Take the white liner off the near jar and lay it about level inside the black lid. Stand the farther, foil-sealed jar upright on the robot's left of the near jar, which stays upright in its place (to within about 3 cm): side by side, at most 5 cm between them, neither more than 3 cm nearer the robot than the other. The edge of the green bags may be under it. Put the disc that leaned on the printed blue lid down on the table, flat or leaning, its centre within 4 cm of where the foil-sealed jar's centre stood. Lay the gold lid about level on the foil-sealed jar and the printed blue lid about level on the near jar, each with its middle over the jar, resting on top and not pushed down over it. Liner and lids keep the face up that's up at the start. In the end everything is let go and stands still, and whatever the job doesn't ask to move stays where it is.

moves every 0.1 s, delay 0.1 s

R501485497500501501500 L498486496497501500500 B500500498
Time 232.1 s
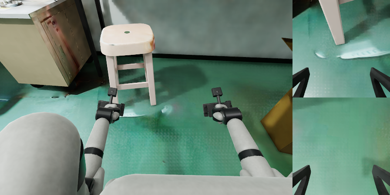C546 R591655382516566574598479498089e575602265 L449655386490565575598519496089e455603268

R501469495499501501500 L498473492495502500500
R503459495500501501500 L497461494495503500500
R504461495500501501500 L497462494495504499500
R503461494500502502500 L497462493495504499500
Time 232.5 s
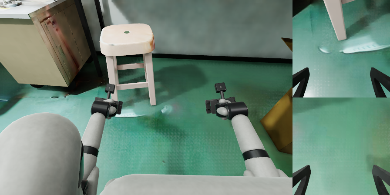C546 R591644380516566573598480497089e576603263 L447647382490571569598520493090e451602267

R502464492 L497461494495504499500
R502464493499501501500 L498461494495504499500
R502463493499501501500 L498460494495503500500
R502462494499501502500 L499460494495503500500
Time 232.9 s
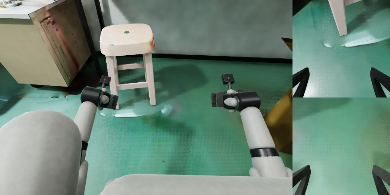C546 R593631376517568571598482494089e578602262 L444634378492578562597519488090e444598268

R502459495500501502500e500496508 L500460495496504499500
R502458496500501501500e500495511 L498460494496504499500
R500459496500501502500 L498460493495504500500
R500459496 L499460493495504500500
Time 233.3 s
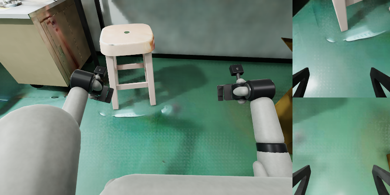C546 R595617373518570569598484492089e579601264 L442620374494583556597518484090e438592272

R500458496500501502500 L498459494495504499500
R498459496 L493459494495503501500
R499458496501500502500 L487463492493502502500
R499458495500501502500 L486465491493501502500
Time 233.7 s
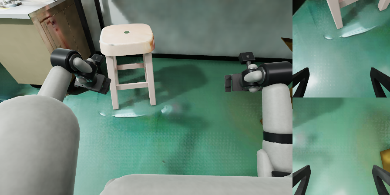C546 R595602370517571568598486490089e581597269 L443605371499587550596514476090e428579277

R505458493e511463500 L490467490493501502500e486447500
R506458493500501501500e505461496 L492466489492501501500
R500470495497502501500e496464497 L494475493494499501500
R498469495498500501500e496464496 L493472494495498502500
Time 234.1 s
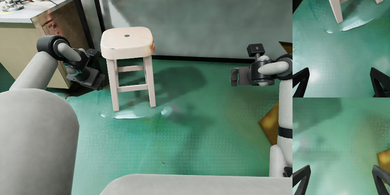C546 R597593372517570570599488489089e586594273 L439598370500590543595514471090e420567280

R496480495495501501500e493466496 L497485494495499501500
R498473495498501501500e495465496 L494478492494499501500
R498478496496502501500e492466497 L495483495496499500500e498460496
R498470494496502502500e495464496 L493476493495500500500
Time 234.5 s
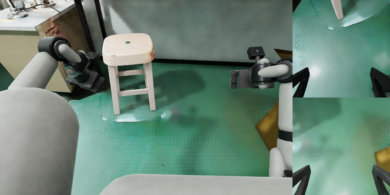C546 R595598369517571569599488487089e583597270 L437603368499592538594513470090e417567280

R500464494500500502500e499463495 L493468491494500500500
R499471494496502501500e495464496 L494475493495500500500
R498470495498500501500e497463496 L494473495495501501500
R496478495495502502500e493465497 L495485495496500500500e497455497
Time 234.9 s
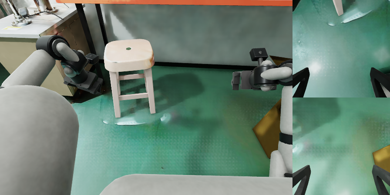C546 R601597365517571568598490486089e587597266 L440603363500594533594512467090e419561277

R498472495498501501500e495464496 L492475494496500500500e495449497
R497477496495502501500e493464497 L492480496497500500500
R499471495498501501500e496463496 L493472494495500499500
R498477496496502502500e493464497 L495482495496500500500
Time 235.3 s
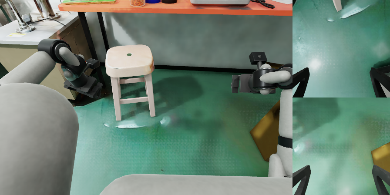C545 R599600365517572567598490485089e585598266 L437606362500596529593511465090e416555277

R499472495497501502500e496464496 L493475493495500500500e498448500
R497477496496501502500e494464498 L495482495496500500500e498450500
R499472494496502501500e496463496 L491470496496500500500
R500465493499500501500e498463494 L491462493495501500500
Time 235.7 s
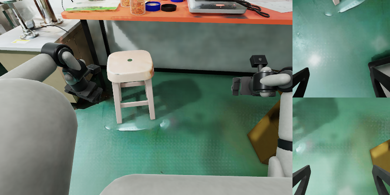C546 R601599360517573566598492484089e586595262 L438607356500597523592509463090e417547274

R499471495496502502500e495463496 L491473493496500500500
R499469495498501501500e496463497 L490472493495500500500e500447501
R496478496495502502500e493464497 L494484493495500500500e502451502
R498473495497501502500e496463496 L489469495496500501500
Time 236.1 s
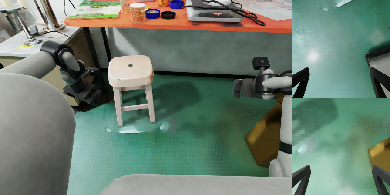C546 R600604359518573566598493482089e583601262 L435614355501599515591505459090e414547277

R497477496496502501500e494463498 L490472499
R500472495497501501500e496463496 L491470491494500500500
R497478496496501502500e494463498 L492483491494500500500e503458503
R498471495496501502500e497462497 L490473489493501500500e503449503
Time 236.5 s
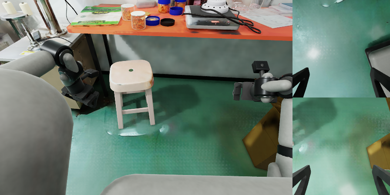C545 R599607361518574565598493481089e580601263 L430615355500599510591504458090e412542280

R500465494499500502500e499462495 L488458489492502500500
R500472494496502501500e496463497 L490464495496501501500
R499469495498501501500e497462496 L486465492498501501500
R496478496495501502500e494463498 L490482488e499459496
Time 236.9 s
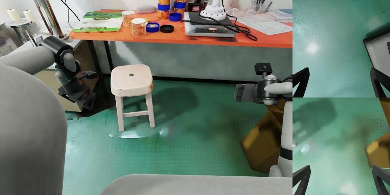C546 R603603356517575564598494480089e584597259 L432609349500600503589501455090e417531277

R498472495497501501500e496462497 L488472484497502501500e498451492
R497477497496501502500e493463499 L491473495
R497472495495502502500e495462497 L488465489501503500500
R499464494499500502500e498462495 L487460481500506499500
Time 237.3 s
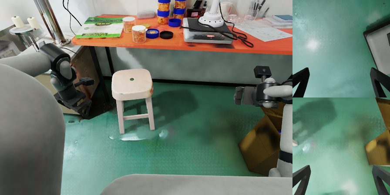C545 R600607353517576563598495479089e579600256 L424614343499600500587501451090e413529273

R499472494496502502500e496462497 L490470482499504500500
R499470495498501501500e497462497 L488465485501505501500
R496478496495501502500e494463499 L497476489501505499500
R498472495497501502500e497462497 L490470478499505500500
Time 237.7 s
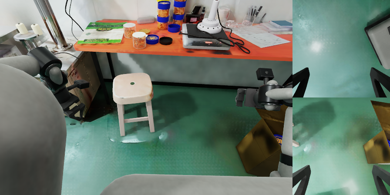C546 R602609354517576563598496478089e580601257 L421613338499600501585501447090e412524269

R497476497495502502500e494462500 L493478486499504500500
R500473495497501502500e496462498 L488470477499505500500
R497478497496501502500e494462500 L494478485500504499500
R499472495495502502500e496462498 L486469475498505500500
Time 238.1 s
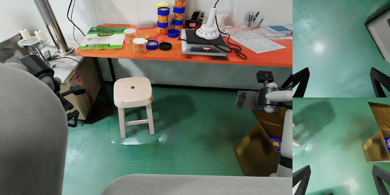C545 R602613352517577561597497476089e578603256 L416616334499600501581501441090e410522264

R500466494499500502500e499462496 L484462471499509499500
R498472495496501502500e496462497 L486470474499506499500
R498470495498501501500e497462497 L484466476500506500500e500448482
R496477497495501502500e494463500 L495478485500505499500
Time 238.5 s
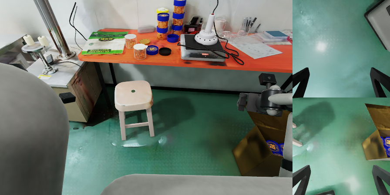C546 R605615348517578561597498475089e580605252 L413618323500600500574500433090e411517255

R498473495497501502500e496462498 L484467477500504501500e500451486
R498477497496501502500e494462500 L489474489501504501500e498460495
R499472495495502502500e496462498 L481468475499505501500e500451487
R500465494499501502500e498462496 L483462469499509499500e503444481
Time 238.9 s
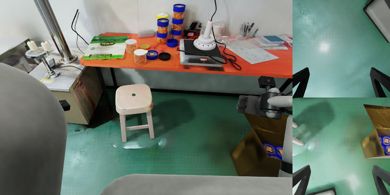C545 R605617347517579559596499474089e579605252 L408618317499600501569501428090e412512251

R499473495496502502500e495462498 L485470473499505500500e501451489
R498470496498500502500e497462498 L483474465496504501500
R495477497495501502500e495462500 L497488472496503498500
R496486498495501501500e495472501 L497487488
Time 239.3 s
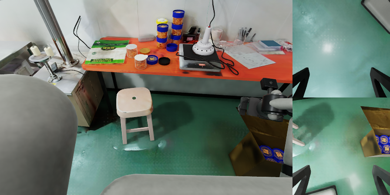C546 R605616345518579559596500472089e577604250 L401617307499600500563501422090e412506246

R496493500496500501500e496481502 L500493500
R496495501 L498497499e498498497
R497497501 L493497499e500501495
R497499501 L495495504
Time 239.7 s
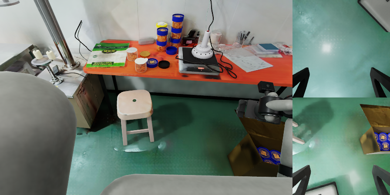C546 R611623347517581556596499472089e583607252 L408625305500600499563499422090e419511246

R497500501 L496496505
R497500501 L499502494
R497500500 L500503494
R498499500
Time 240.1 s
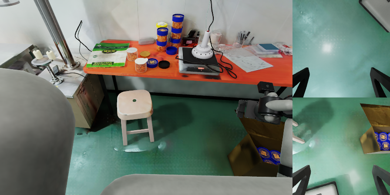C546 R611623346517581556596499472089e583607252 L408624306500600500563500422090e419511246

L499498502
hold
hold
hold
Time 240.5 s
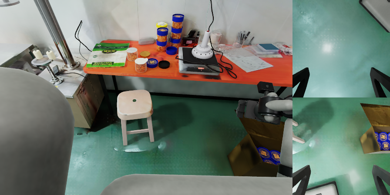C546 R610623346517581556596499472089e584607252 L407624306500600500563500422090e419511246

hold
B504497500
B508494500
B512491500
B515489500
B516488500
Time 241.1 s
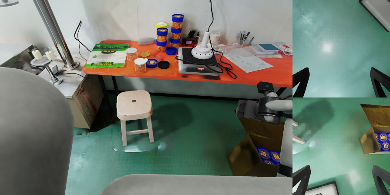C546 R611623347517581556596499473089e584607253 L407624307500600500563500422090e419511246

B516488500
B516488500
B516488501
B516488501
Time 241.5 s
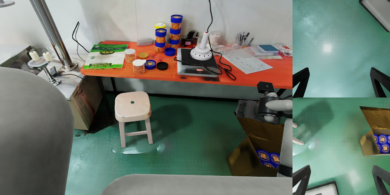C547 R607625343518581555596499471089e578608249 L403625306500600500561500421090e414512246

B516488500
B515488500
B515488500
B515488500
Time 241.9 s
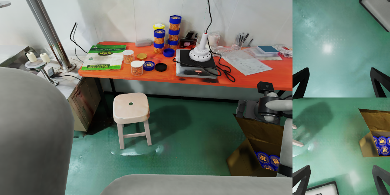C545 R606619342517581555596499471089e577603249 L402619306500600500561500421090e413506245

B516488500
B516488500
B516488500
B516488500
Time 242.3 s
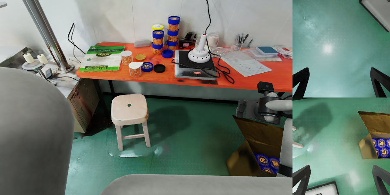C546 R605623343517581555596499472089e578607249 L402624305500600500562500421090e413511245

B516488500
B516488500
B516488500
B516488500
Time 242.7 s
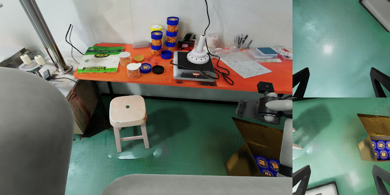C546 R606625344518581555596499471089e578609250 L402626308500600500561500421090e413513247

B515488500
B515488500
B515488500
B516488500
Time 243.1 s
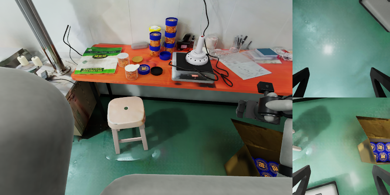C546 R606623346517581555596499471089e578607252 L403623308500600500562500421090e414511248

B516488500
B516488500
B516488500
B516488500
